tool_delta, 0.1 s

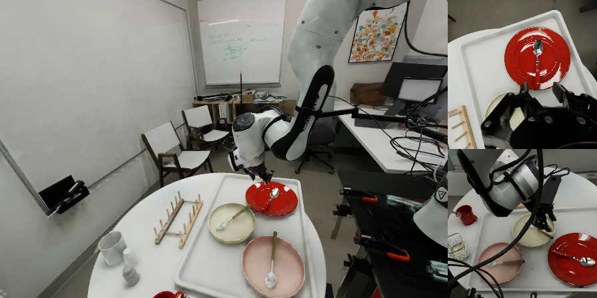R 117 470 627, 21 90 38, 83 4 -56, 52. Camera 670, -3 44 90, 100 7 0

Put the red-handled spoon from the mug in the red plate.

R519513457495499498502
